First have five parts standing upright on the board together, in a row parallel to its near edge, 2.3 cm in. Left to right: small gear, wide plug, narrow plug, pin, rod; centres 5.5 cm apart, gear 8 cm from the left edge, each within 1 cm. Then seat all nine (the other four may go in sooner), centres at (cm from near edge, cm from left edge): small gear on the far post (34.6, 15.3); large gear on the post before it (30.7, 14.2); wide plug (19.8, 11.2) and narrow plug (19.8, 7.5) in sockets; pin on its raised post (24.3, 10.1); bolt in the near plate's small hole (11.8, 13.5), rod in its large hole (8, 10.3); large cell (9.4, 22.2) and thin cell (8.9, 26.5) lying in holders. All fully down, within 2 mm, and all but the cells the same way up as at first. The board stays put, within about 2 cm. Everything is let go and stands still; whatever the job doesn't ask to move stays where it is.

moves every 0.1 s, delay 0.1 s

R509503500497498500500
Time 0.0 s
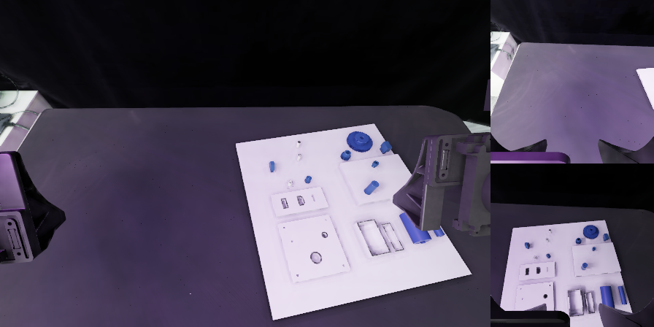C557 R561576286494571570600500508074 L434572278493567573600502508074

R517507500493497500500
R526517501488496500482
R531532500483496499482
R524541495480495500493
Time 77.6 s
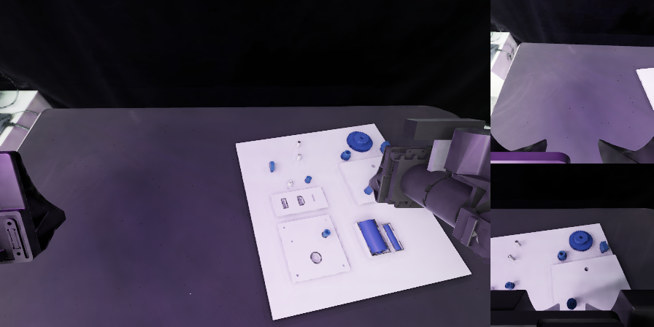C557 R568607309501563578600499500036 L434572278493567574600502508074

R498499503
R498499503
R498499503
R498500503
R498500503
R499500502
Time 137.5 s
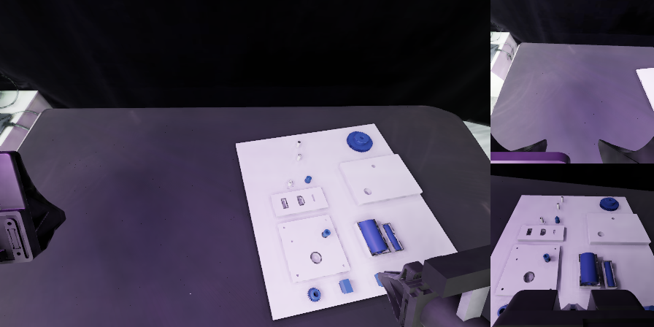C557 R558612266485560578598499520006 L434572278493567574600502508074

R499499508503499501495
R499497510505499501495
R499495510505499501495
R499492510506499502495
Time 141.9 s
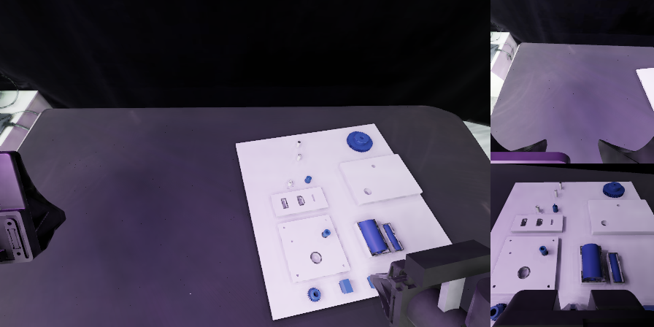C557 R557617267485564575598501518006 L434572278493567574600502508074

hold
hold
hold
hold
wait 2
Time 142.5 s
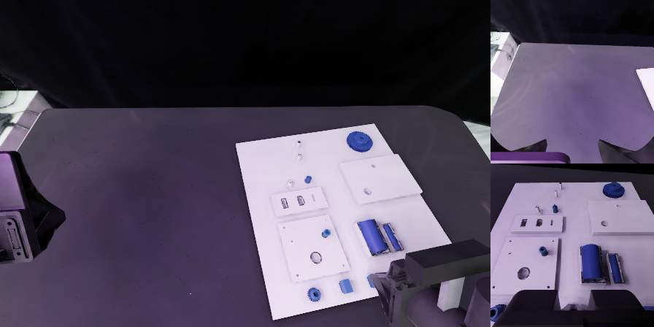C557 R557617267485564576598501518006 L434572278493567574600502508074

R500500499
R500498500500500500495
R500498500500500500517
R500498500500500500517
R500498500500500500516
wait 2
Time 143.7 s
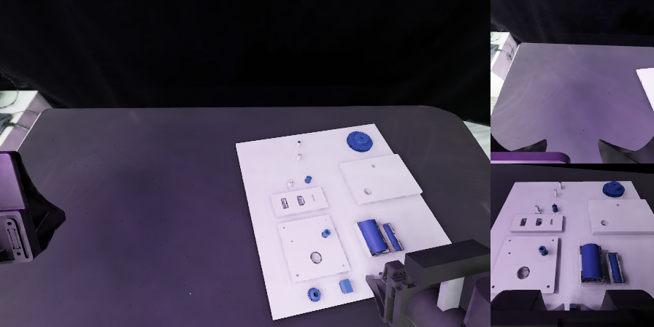C557 R557618266485565575598501518023 L434572278493567574600502508074

R499465505504500500500
R499461507504500500500
R494471518
R489481527499499500500
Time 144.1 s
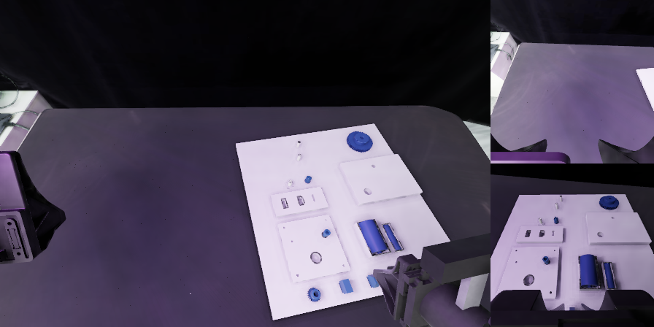C557 R557607269486561578598500518023 L434572278493567574600502508074

R488488529
R487491535500499501506
R485487541504500502506
R482481550507499502500
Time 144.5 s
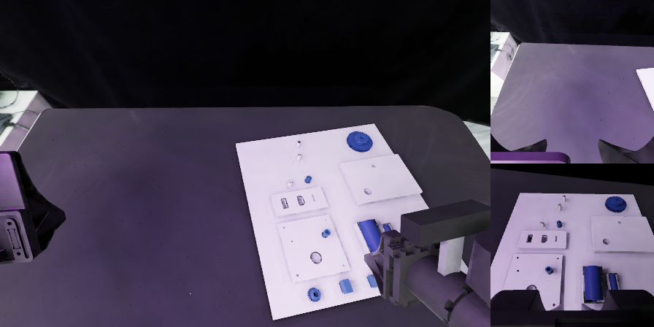C557 R554608276485568571598500521028 L434572278493567574600502508074

R480480555509499503500
R480481557509500503500
R481484555509500503500
R480486555508500502500
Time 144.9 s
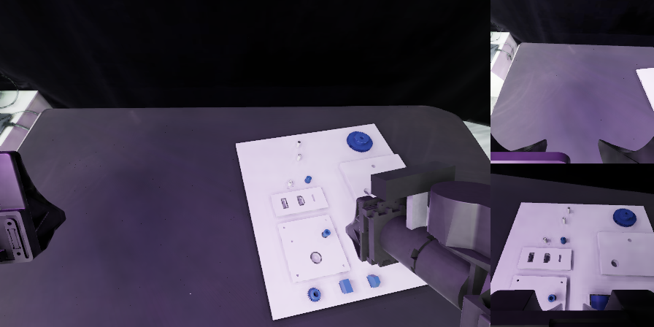C557 R548607289483568571597500523028 L434572278493567574600502508074

R480488554508500502500
R480488553508500503500
R480491553508499503500
R480493553508499503500
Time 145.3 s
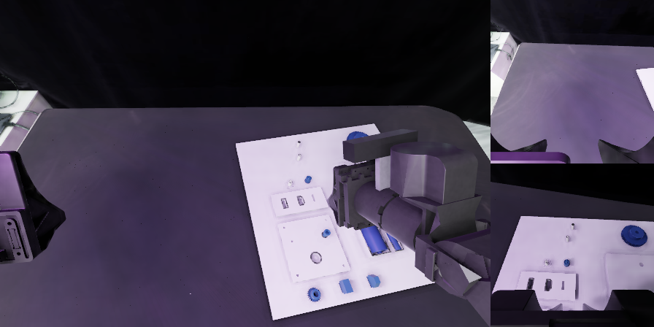C557 R543607302483567572597500524028 L434572278493567574600502508074

R481494549507499502500
R482496544507499502500
R484496538506500502500
R486498533506500502500
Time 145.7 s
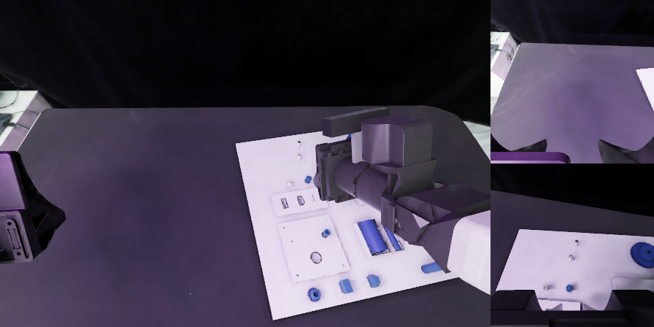C557 R539609314482566573597499525028 L434572278493567574600502508074

R490497525506500503500
R493499516505500503500
R495501511504500502500
R495503510504500502500
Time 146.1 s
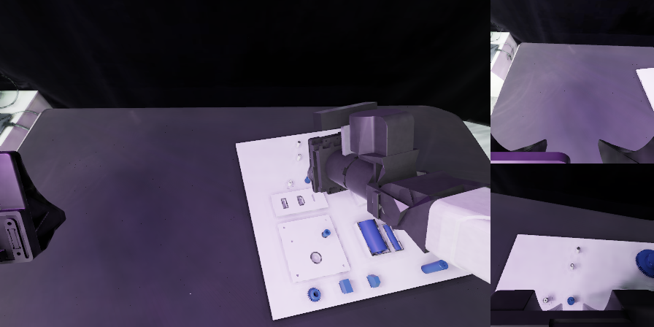C557 R538610317481566573597499525028 L434572278493567574600502508074

R495506508503500502500
R496508506502500502500
R496510504
R497512502
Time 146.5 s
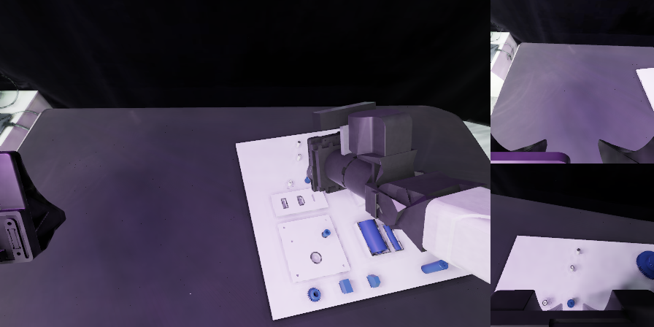C557 R538611318481565573597499525028 L434572278493567574600502508074

R497513502
R497512501
R497511501
R497509502
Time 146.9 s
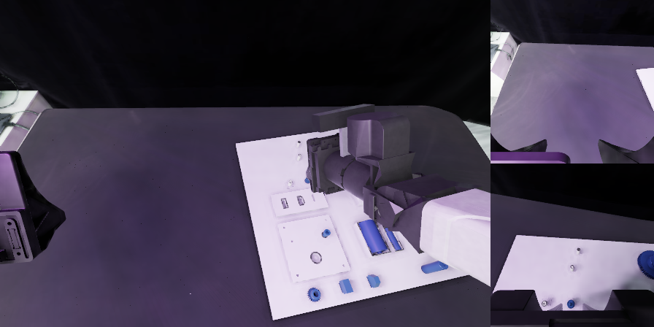C557 R537612318481565574597499525028 L434572278493567574600502508074

R497509501
R497509501
R497509501
R497509501
R497509501
R497509501
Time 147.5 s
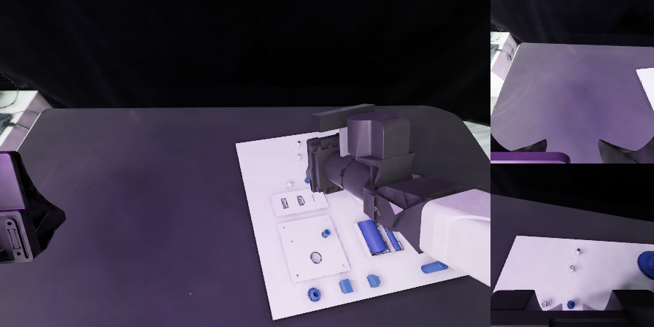C557 R537612318481564574597499525028 L434572278493567574600502508074

R497508500
R497504500
R498500501
R497498502
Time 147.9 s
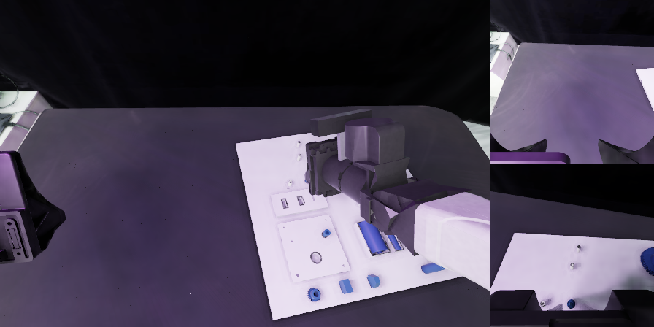C557 R537614318481565574597500525028 L434572278493567574600502508074

R497499501
R498499501
R498499500
R498500500
R498499500
R498500500
R498500500
R498500500
R497503501
R497506502
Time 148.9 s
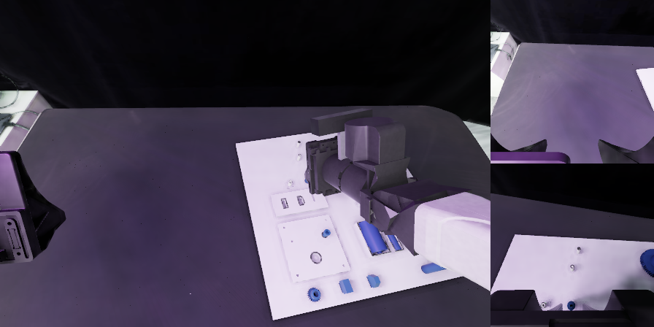C557 R537614318481564574597500525028 L434572278493567574600502508074

R497508502
R497509502
R497506501
R497506502
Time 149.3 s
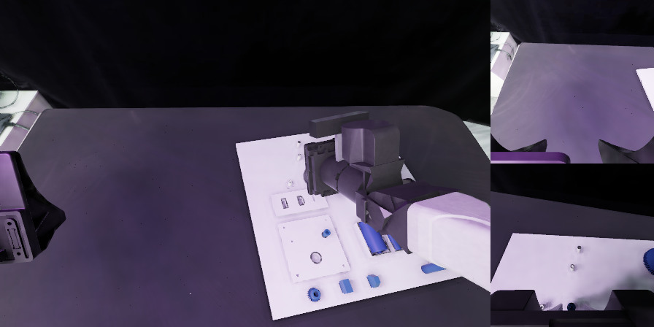C557 R537617319481564574597500525028 L434572278493567574600502508074

R497506502
R497505502
R498506500
R498507500
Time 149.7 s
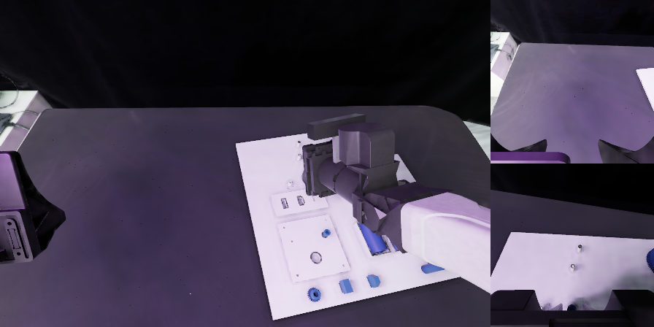C557 R537618319481564574597500525028 L434572278493567574600502508074

R498505500
R498503500
R498501500
R498500501
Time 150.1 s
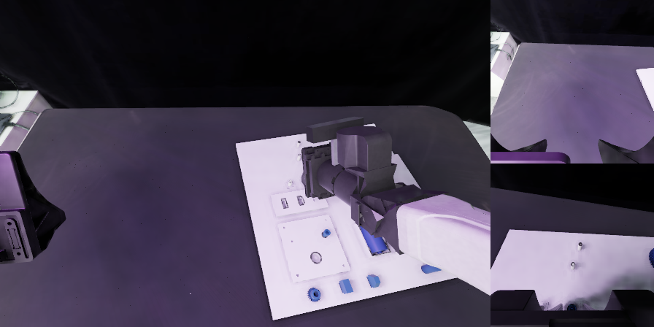C557 R537620319481564574597500525028 L434572278493567574600502508074

R498500500
R498500500
R498500500
R498501500
R498501500
R498501500
R498500499
R498500500
hold
R499500500500500500472
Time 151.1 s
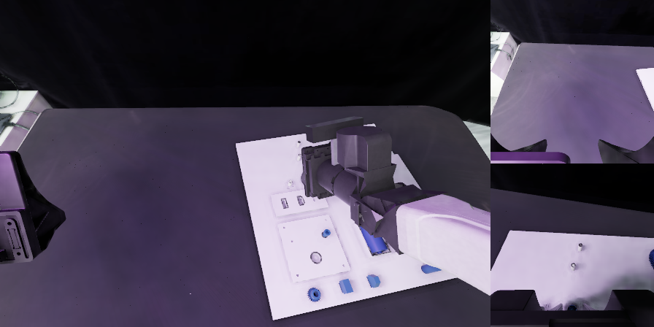C557 R537620319481564574597500525028 L434572278493567574600502508074

R499500500500500500472
R499500500500499500486
R499500500500499500492
R499500500500500500491
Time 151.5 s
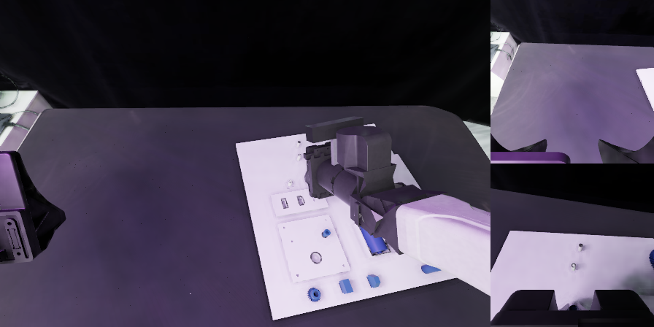C557 R536620319480564574597500525009 L434572278493567574600502508074

R499500500500500500492
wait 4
R499479502503500500492
R498457505505500501492
R509457494504502501492
R520457484503505501492
R521464484503505500492
R527476473500507500492
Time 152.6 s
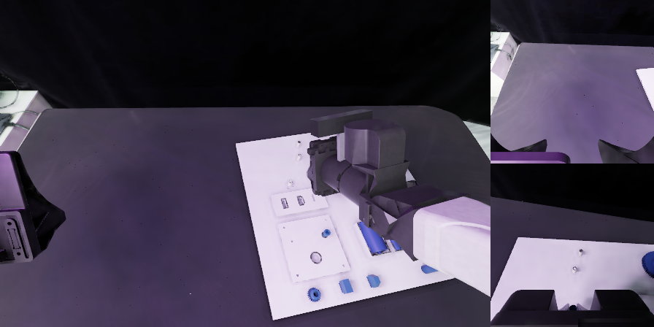C557 R537609317480559578597501525009 L434572278493567574600502508074

R532487465497508499491
R533489460496509499491
R534484460499509499492
R533481462500510499492
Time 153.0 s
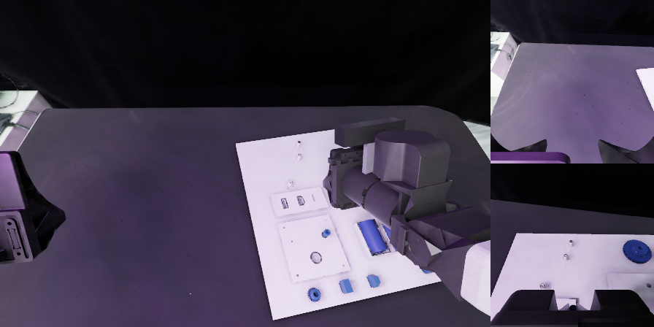C557 R544607308484560578598501519009 L434572278493567574600502508074

R534483460500510499492
R535486459500511499492
R536490457499511499492
R535493456498510499492
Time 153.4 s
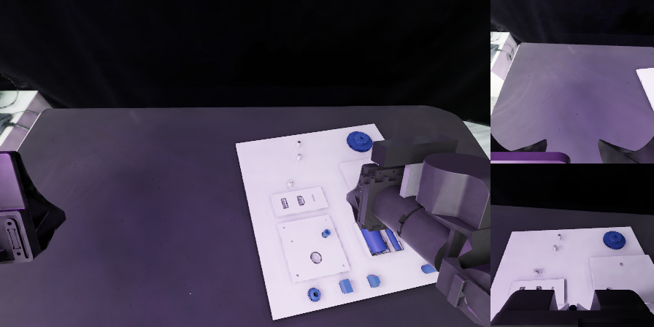C557 R552602297490558581599501511009 L434572278493567574600502508074

R533496455498509499492
R531499453498507499492
R528502454498505498492
R528509455497505498492
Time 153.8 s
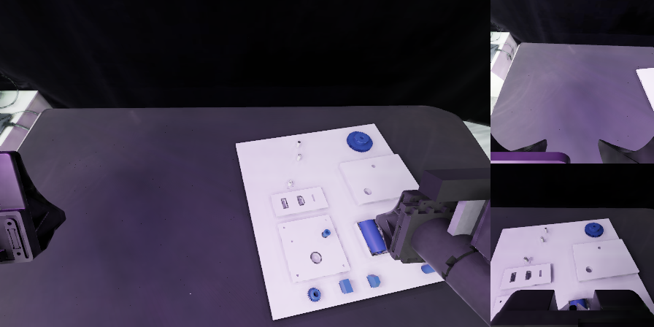C557 R561600285497556583600501503009 L434572278493567574600502508074

R527514456497505498492
R525518458496505499492
R519523468498503499492
R513525480501501498492
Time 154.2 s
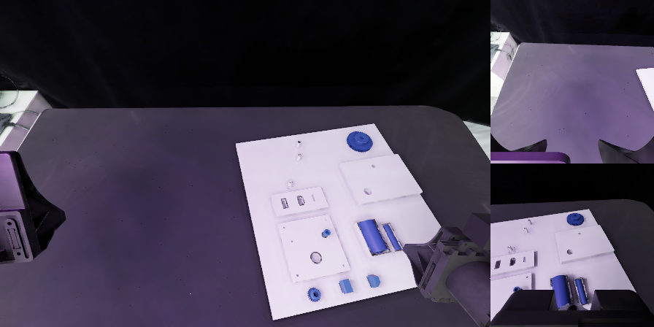C557 R570604274505555583600501494009 L434572278493567574600502508074

R507520488
R504513496501498499492
R503502504503498499492
R502502506503498499492
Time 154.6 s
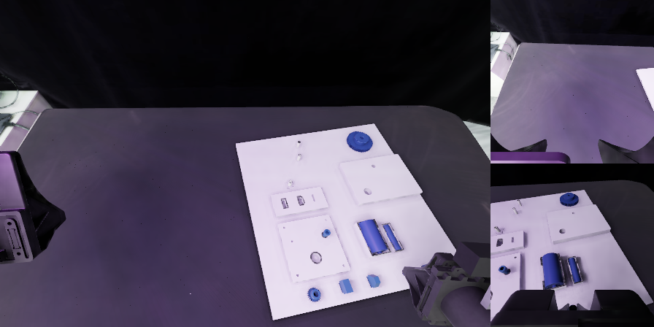C557 R571612270505558581600501493009 L434572278493567574600502508074

R502508502500498499492
R502508500
R502505501
R504501501501501499492
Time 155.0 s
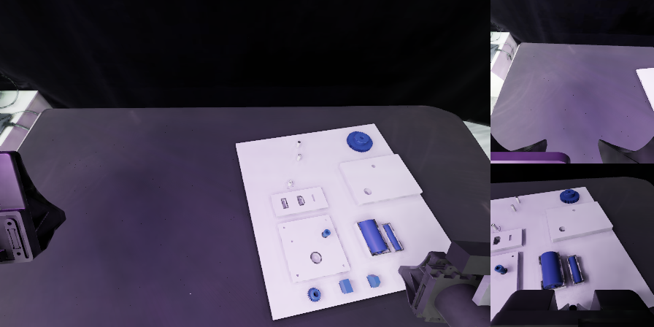C557 R571616270505560580600501494009 L434572278493567574600502508074

R507498502502503499492
R504496502
R501496502502500499492
R500497501
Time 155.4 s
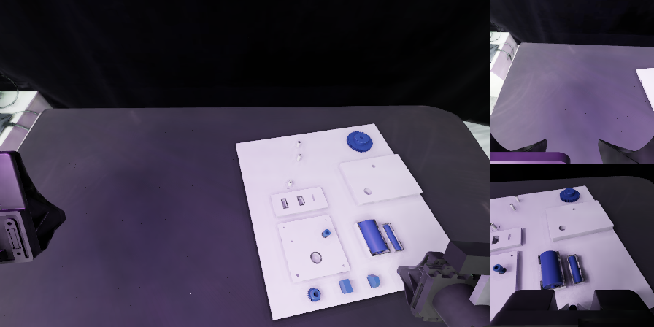C557 R571616270505560580600501493009 L434572278493567574600502508074

R501497501
R502497501
R502497501
R501497501
R501497501
R502497501
R502497501
R502497501
R502497501
R502497500
R501497500
R501497500
R501500499500500499492
R501503499498501499492
R501503499
R502506498497501500492
R502505498498501500492
R502504498
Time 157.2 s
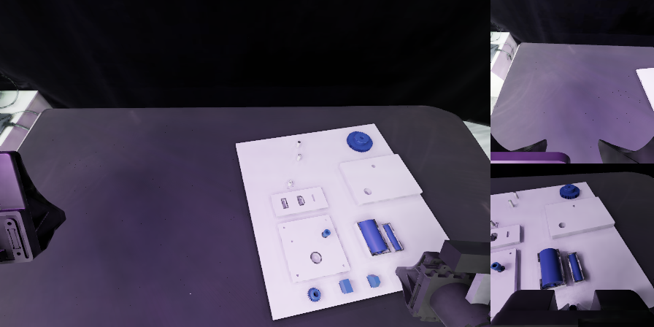C557 R571618269505562578600501493009 L434572278493567574600502508074

R501505498498500500492
R501507497497500500492
R501506497497500500492
R501503498
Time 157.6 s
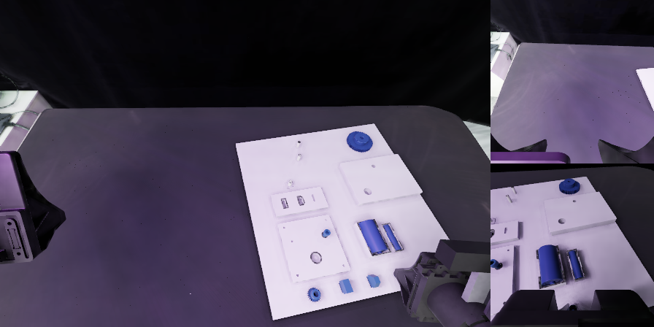C557 R571620269505564577600501493009 L434572278493567574600502508074

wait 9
R501499500
R500498500501500500492
R500498500501500500517
R500498500501500500517
R500498500501500500516
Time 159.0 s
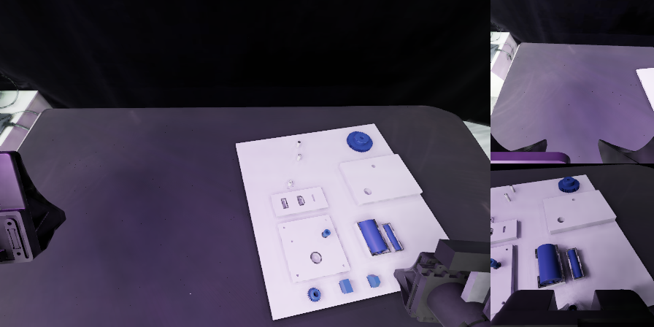C557 R571620269505564577600501493028 L434572278493567574600502508074

hold
hold
hold
hold
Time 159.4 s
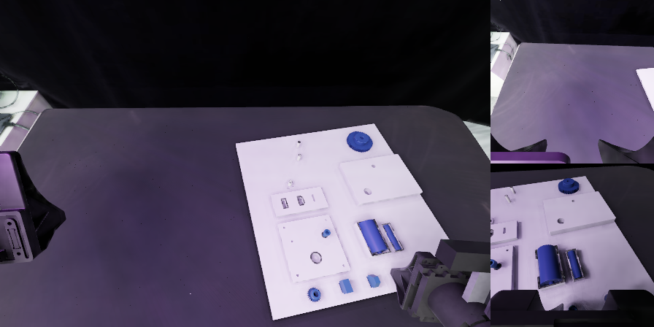C557 R571619269505563577600501493025 L434572278493567574600502508074

hold
R500489501501500499500
R500477503
R500472502
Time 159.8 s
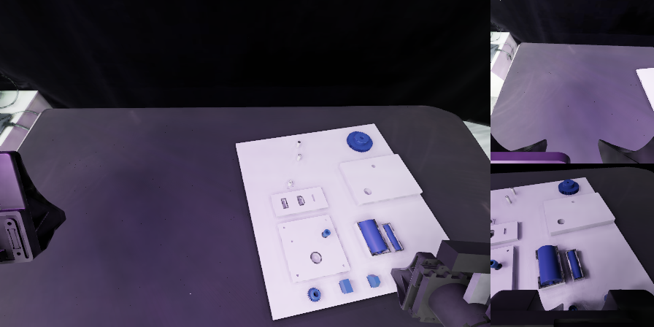C557 R571618268505563578600501493025 L434572278493567574600502508074

R500468504
R491465502501496500500
R483466498500493500500
R469471494500487500506
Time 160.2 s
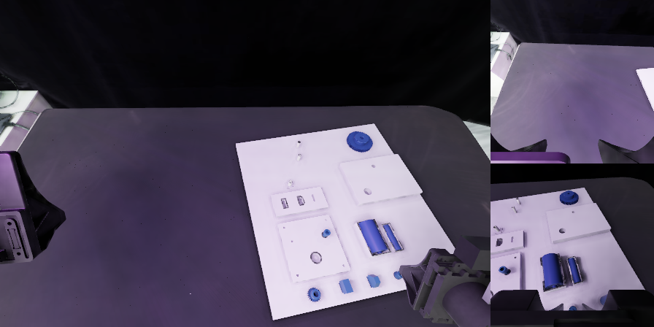C557 R570610269504561579600501494025 L434572278493567574600502508074

R459477492499483500506
R466485492498486500500
R466488492498486500505
R463488493499485500505
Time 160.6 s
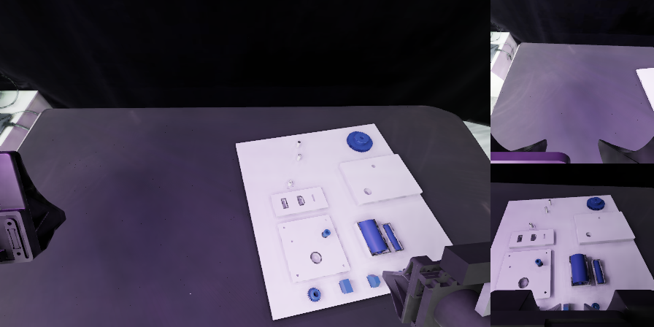C557 R559607266491562578599501511032 L434572278493567574600502508074

R467486496500487500500
R464486499501487500500
R462488503502487500500
R465490504502488501500
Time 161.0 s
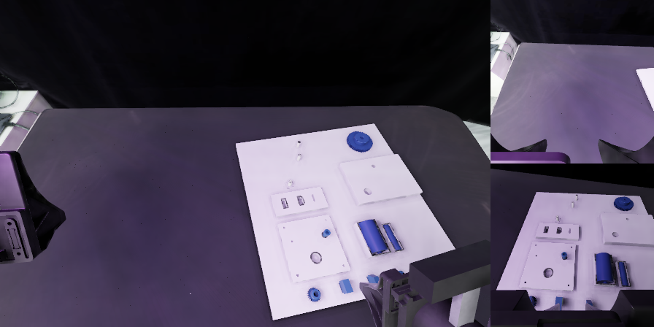C557 R547606263477563574595500530036 L434572278493567574600502508074

R467495502501489501500
R470496503502490501500
R468497502503490502500
R475496504503493503500
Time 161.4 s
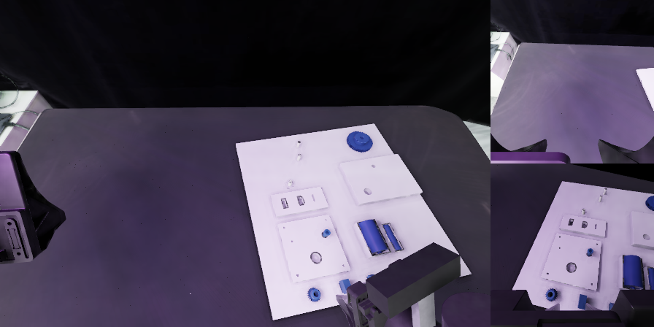C557 R539609260468567567590500543036 L434572278493567574600502508074

R479498505503495503500
R482501505503496502500
R481503504503495502500
R484504503502496502500
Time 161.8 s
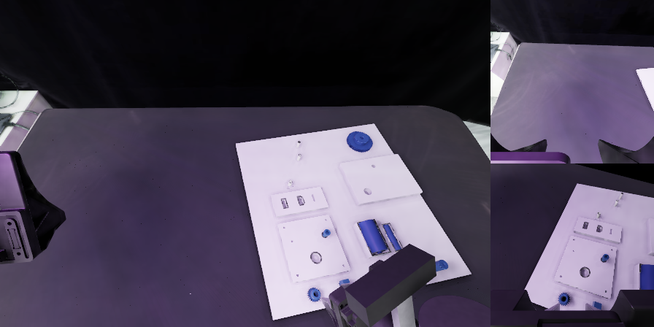C557 R534610259464566566587500549036 L434572278493567574600502508074

R486503504502497502500
R489503504502498502500
R491504504502499502500
R493506504
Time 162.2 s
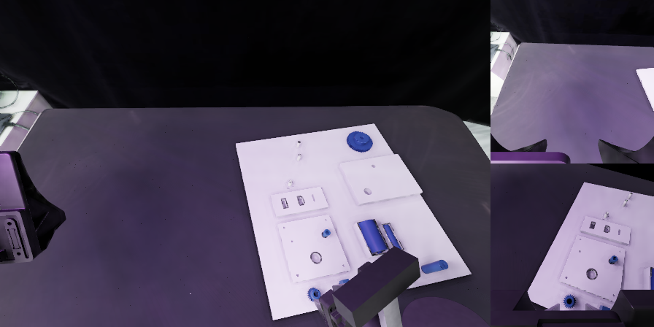C557 R533612259462566565586500551036 L434572278493567574600502508074

R493505504
R493502504
R492499504502499502500
R492497504502499502500
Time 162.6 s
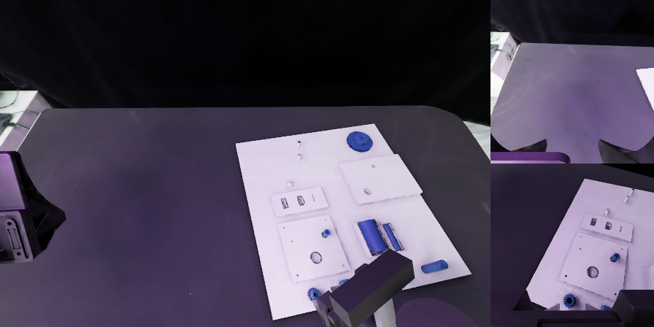C557 R532614259462566565586500551036 L434572278493567574600502508074

R493498504
R493499503
R493499503
R493499503
R493499502
R494499502
R494499502
R494499502
R494499502
R494499502
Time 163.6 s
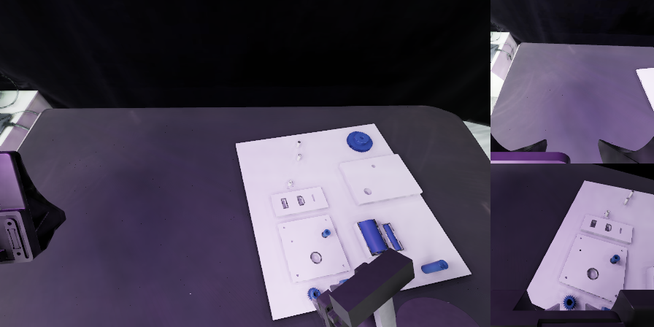C557 R532614260462565565586500551036 L434572278493567574600502508074

R494499502
R496499502
R497499501
R498499501
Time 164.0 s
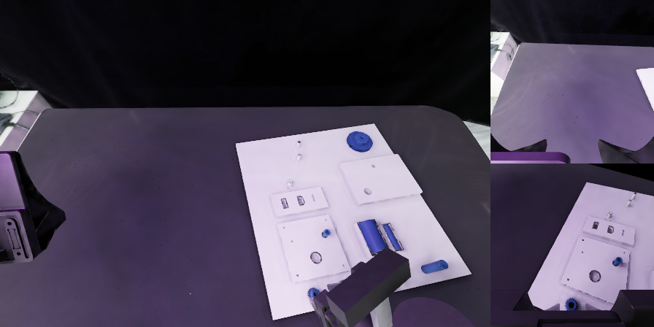C557 R531614260461565565586500552036 L434572278493567574600502508074

hold
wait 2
R499502501
R499504502500498500500
R499505502
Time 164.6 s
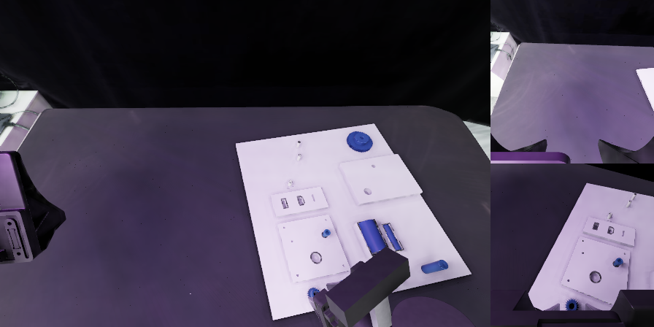C557 R531614261461565565586500551036 L434572278493567574600502508074

R499506502
R498506502
R498505503
R498505503
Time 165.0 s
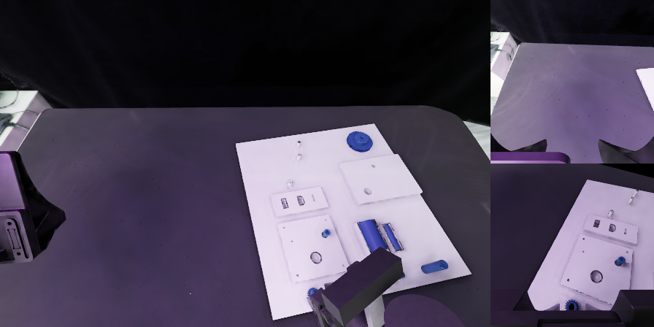C557 R531617261461565565586500551036 L434572278493567574600502508074

R498504503
R498502501
R498500501501500500500
R498499501
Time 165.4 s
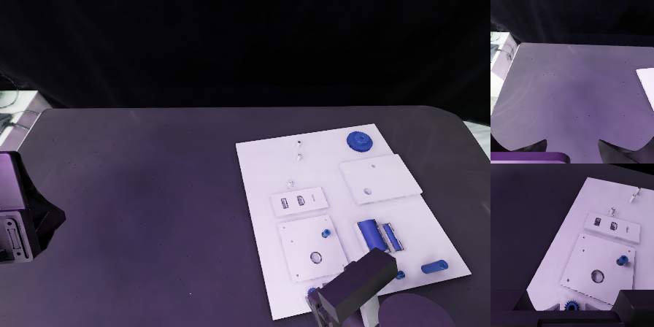C557 R530618261461565565586500551036 L434572278493567574600502508074

hold
hold
hold
hold
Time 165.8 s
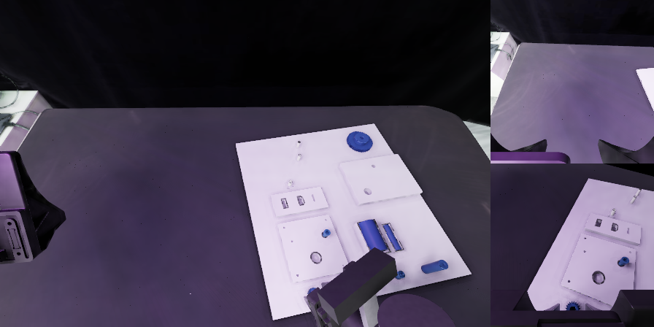C557 R530618261460565565585500552036 L434572278493567574600502508074

R500500500500500500464
R500500500500500500464
R500500500500500500479
R500500500500500500489
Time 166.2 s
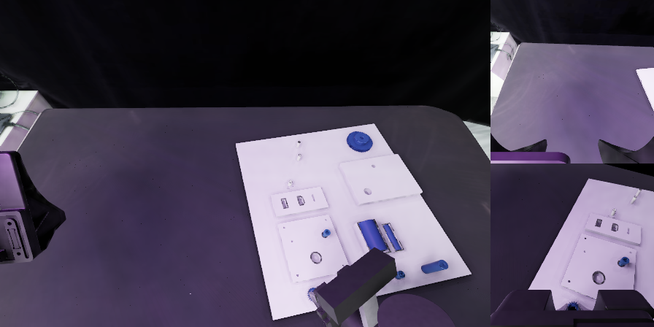C557 R530618261460565565585500552012 L434572278493567574600502508074

R501500500500501500489
R500500500500500500489
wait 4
R502486503502502501490
R504473507503503502490
R503473514502501501490
R501477522499499499490
R501480533499500499490
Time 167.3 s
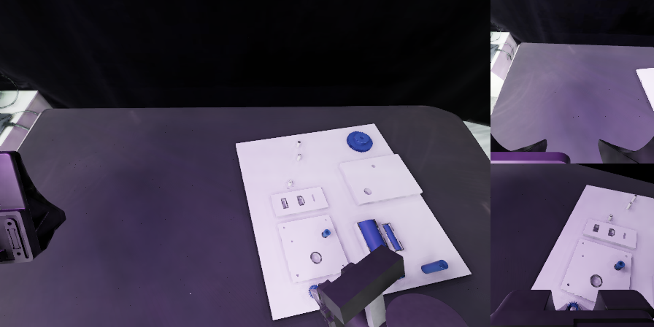C557 R530613265461562568587500550012 L434572278493567574600502508074

R501484537500500499490
R500481540503501501490
R498480532504500502490
R497477538506500502490
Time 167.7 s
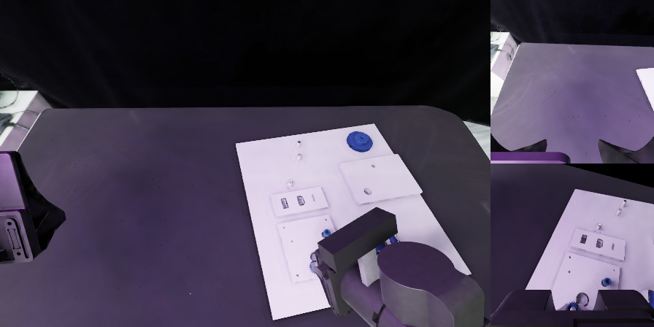C557 R531612274465566567589500546012 L434572278493567574600502508074

R498477545506500502490
R499477551505501502490
R500477554506502502490
R500477554506502502490
